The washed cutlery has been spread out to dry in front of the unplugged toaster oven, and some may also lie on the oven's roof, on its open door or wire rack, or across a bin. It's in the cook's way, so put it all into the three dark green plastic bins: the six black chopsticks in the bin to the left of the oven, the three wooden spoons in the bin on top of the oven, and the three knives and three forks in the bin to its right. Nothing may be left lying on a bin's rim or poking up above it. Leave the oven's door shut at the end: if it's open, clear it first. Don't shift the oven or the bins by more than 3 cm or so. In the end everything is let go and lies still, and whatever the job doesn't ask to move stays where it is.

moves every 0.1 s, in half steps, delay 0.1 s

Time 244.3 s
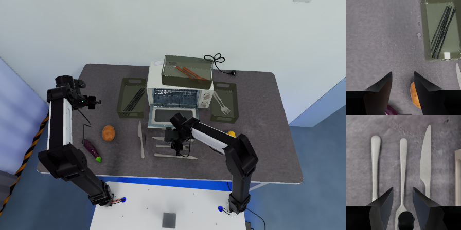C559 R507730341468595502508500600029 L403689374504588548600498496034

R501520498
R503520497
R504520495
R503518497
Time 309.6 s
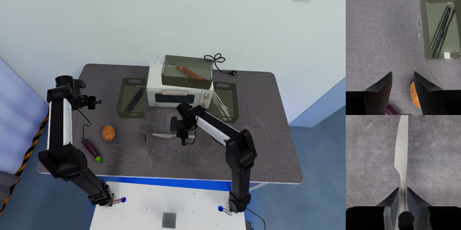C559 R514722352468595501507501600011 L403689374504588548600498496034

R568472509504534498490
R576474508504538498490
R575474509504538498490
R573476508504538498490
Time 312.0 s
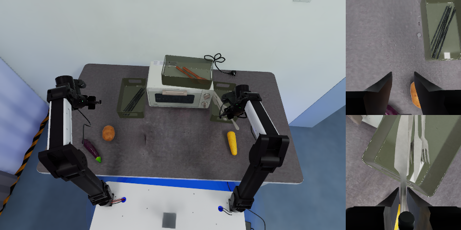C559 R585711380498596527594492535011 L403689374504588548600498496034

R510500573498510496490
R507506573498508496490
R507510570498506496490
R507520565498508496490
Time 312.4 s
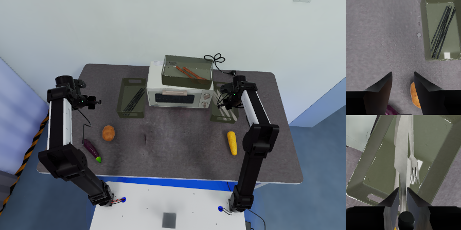C559 R586712393500597526595492531011 L403689374504588548600498496034

R506528562500508497490
R503540544504508498490
R501544527506508499490
R501536521508508499490
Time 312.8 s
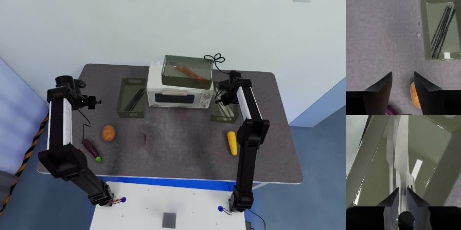C559 R586720402501597525596492528011 L403689374504588548600498496034

R502518520510506498490
R503514513510504498490
R504514508508504499490
R504510508508504499490
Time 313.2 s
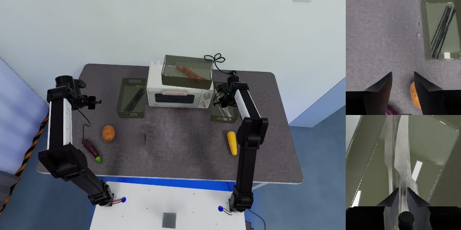C559 R586727403501596528596492526011 L403689374504588548600498496034

R502504510508504499490
R502502510508504499490
R502502510508504499490
R501502508508504499490
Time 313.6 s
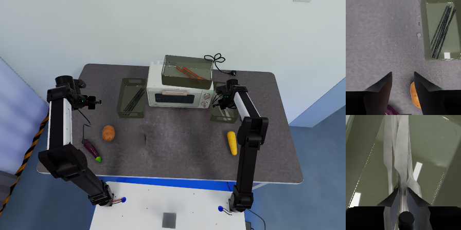C559 R586730403501595530596491525011 L403689374504588548600498496034

R502508507508504499490
R502506507506504499490
R503504505
R503504503
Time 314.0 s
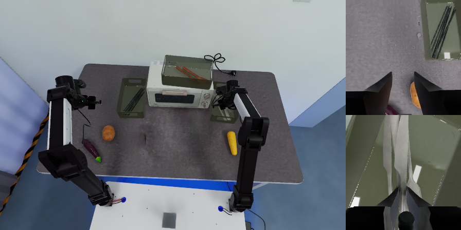C559 R585730404501594533597491523011 L403689374504588548600498496034

R503504503
R503504503
R503504503
R503504503
R503504503
R503504503
R503502500
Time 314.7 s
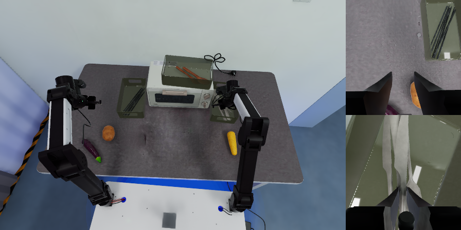C559 R585730404501594534597491523011 L403689374504588548600498496034

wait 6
R502502501500500497520
R502502501500500497520
R501502498498500499516
R497496497
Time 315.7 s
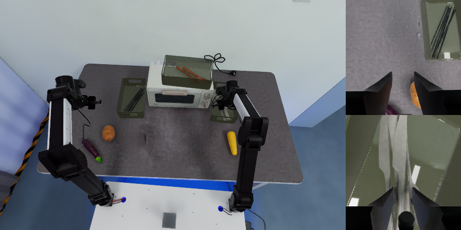C559 R586731404503594533597489522029 L403689374504588548600498496034

R497490500
R497490500
R497490500
R498476496
R498462493502500501500
R506438479506504502500
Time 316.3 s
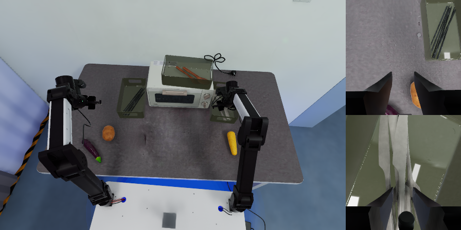C559 R586730403503595532597490522030 L403689374504588548600498496034

R514418467507508504500
R523420459507510504500
R527432455506510505500
R531444453505508507500
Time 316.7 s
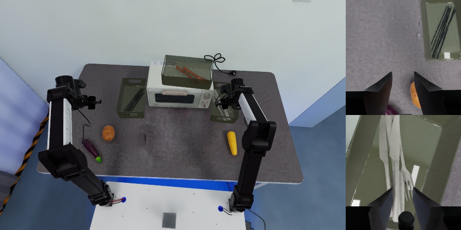C559 R589718397504593536598489517030 L403689374504588548600498496034

R531444456505508507500
R531446458506508505500
R530448457506506505500
R531450456508506506500
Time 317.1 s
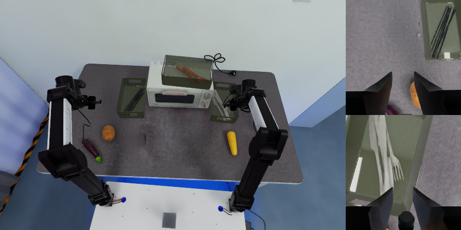C559 R597709388504592538599491511030 L403689374504588548600498496034

R532450454508506506500
R531450456508506506500
R531450456506506505500
R531452456506506505500
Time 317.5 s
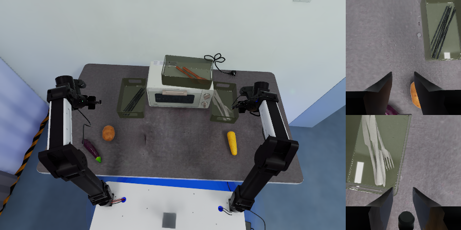C559 R604701380504591541600494504030 L403689374504588548600498496034

R532452454506506505500
R532452454508506506500
R532452454508506506500
R532452454508506506500
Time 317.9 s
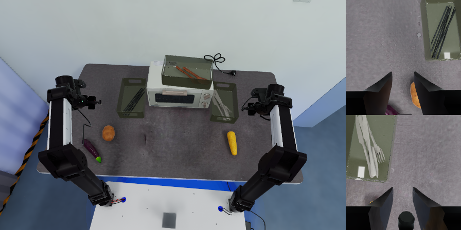C559 R612693370504589545600498496030 L403689374504588548600498496034

R531452456506506505500
R516468471
R502482488
R493488499504496501500
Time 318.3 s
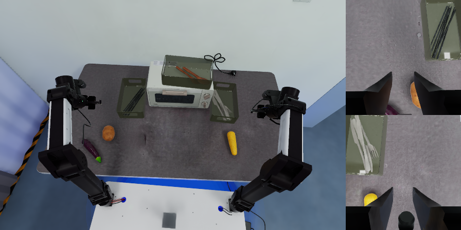C559 R617688365504589546600500492030 L403689374504588548600498496034

R493488499
R494488501
R494488501
R496488502
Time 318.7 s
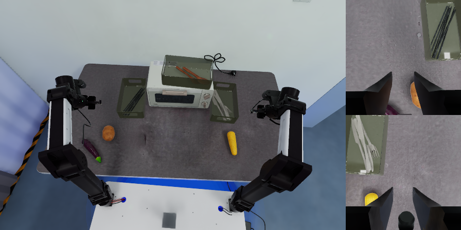C559 R617688365504589546600500492030 L403689374504588548600498496034

R496488502
R494488501
R494488501
R496488502
R496488502
R496488502
R496488502
R496488502
R497490500
R497492500
R499496502
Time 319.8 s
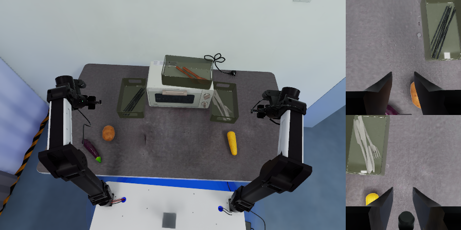C559 R616687365503588547600500493030 L403689374504588548600498496034

hold
hold
hold
hold
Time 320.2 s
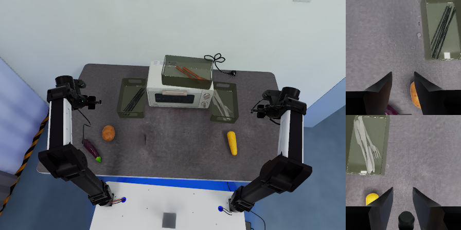C559 R616687365503588547600500493030 L403689374504588548600498496034

hold
hold
hold
hold
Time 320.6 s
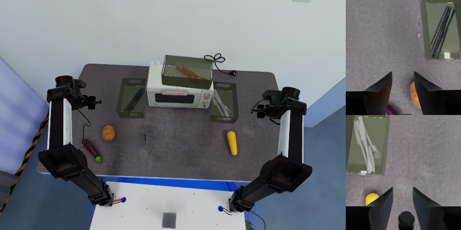C559 R616687365503588547600500493030 L403689374504588548600498496034

done
